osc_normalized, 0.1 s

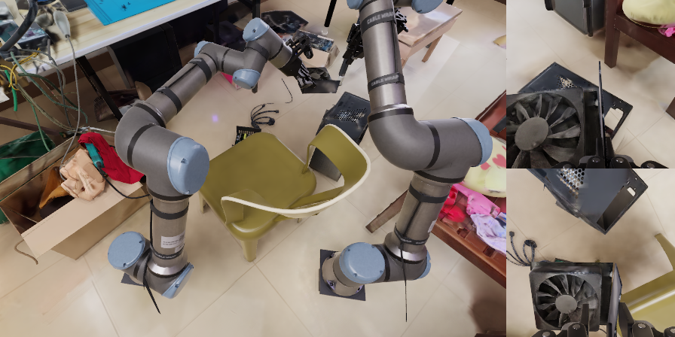R 636 -333 655, -6 29 -96, -98 -19 0, 30. L 594 -221 570, 9 -71 -70, -99 -10 -3, 3. Camera -187 -35 1225, 52 2 -85, 5 -100 1

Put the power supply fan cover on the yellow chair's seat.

[0.000, 0.000, 0.000, 0.000, 0.000, 0.000, 0.31, -0.104, 0.086, -0.046, 0.033, -0.007, -0.088, 0.99]
